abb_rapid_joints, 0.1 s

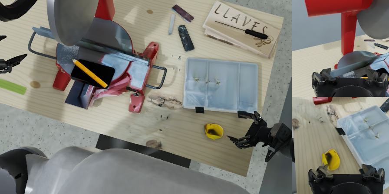R joints 24 -12 -84 120 30 -16 -47, 292 -290 92, 16 46 -87, 96 -27 4, 89. L joints 134 -48 -112 -123 -52 35 50, 295 442 307, 74 -34 -59, -40 -92 2, 89. Camera 122 -10 1020, 19 6 -98, 29 -96 0
T_ROB_R: MoveAbsJ [24.1,-11.9,-83.9,120.1,29.6,-16.3,-46.6], vmax, fine, tool0;
T_ROB_R: g_MoveTo 89.4;
T_ROB_L: MoveAbsJ [133.9,-48.0,-112.3,-122.7,-52.0,35.5,50.0], vmax, fine, tool0;
T_ROB_L: g_MoveTo 89.4;

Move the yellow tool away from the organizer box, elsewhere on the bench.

T_ROB_R: MoveAbsJ [19.3,-1.5,-82.2,118.6,22.0,-10.6,-52.2], vmax, fine, tool0;
